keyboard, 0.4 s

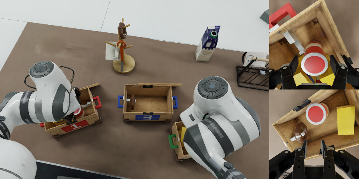R 280 726 198, 28 96 -4, -89 28 37, 34. L -270 794 296, 1 100 -1, -18 0 -98, 72. Camera 880, -1 89 45, 100 1 0

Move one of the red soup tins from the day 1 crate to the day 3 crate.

L> x1
